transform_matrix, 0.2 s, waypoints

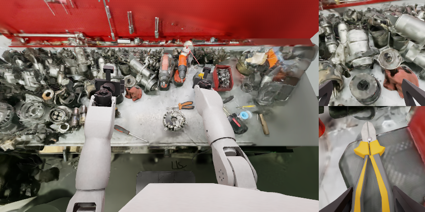R 698 -213 71, 65 -20 -74, -29 -96 0, 52. L 602 300 238, 79 9 -60, 0 -99 -15, 89. Base. Head 0 66. Camera 160 60 934, 40 0 -92, 0 -100 0
right matrix: 0.705 -0.293 0.646 0.698 -0.215 -0.956 -0.198 -0.213 0.676 0.001 -0.737 0.071; gripper: 0.052
left matrix: 0.610 0.001 0.793 0.602 -0.120 -0.988 0.093 0.300 0.784 -0.151 -0.603 0.238; gripper: 0.089
base: 0.000 0.000 0.000
head: 0.000 1.159

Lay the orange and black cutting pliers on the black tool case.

right matrix: 0.697 -0.297 0.653 0.703 -0.215 -0.955 -0.205 -0.218 0.684 0.002 -0.729 0.070; gripper: 0.079
left matrix: 0.609 0.001 0.793 0.602 -0.119 -0.988 0.093 0.300 0.784 -0.151 -0.602 0.238
